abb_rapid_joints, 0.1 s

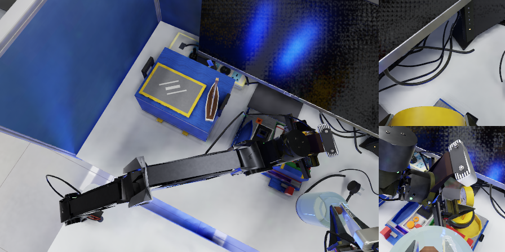R joints -21 50 59 -41 -51 -28, 277 -271 300, 77 51 -37, 55 -83 0, 15. L joints -51 143 131 -12 -6 10, 456 -234 163, 63 -65 -43, -76 -63 -17, 50. Camera 176 10 828, 25 12 -96, 42 -91 0
T_ROB_R: MoveAbsJ [-21.4,49.8,58.8,-41.4,-50.9,-28.3], vmax, fine, tool0;
T_ROB_R: g_MoveTo 15.0;
T_ROB_L: MoveAbsJ [-51.2,142.5,131.0,-12.4,-6.0,10.2], vmax, fine, tool0;
T_ROB_L: g_MoveTo 49.9;

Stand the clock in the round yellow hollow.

T_ROB_R: g_MoveTo 0.0;
T_ROB_L: MoveAbsJ [-52.2,144.5,132.8,-7.6,-8.7,12.3], vmax, fine, tool0;
T_ROB_L: g_MoveTo 38.4;
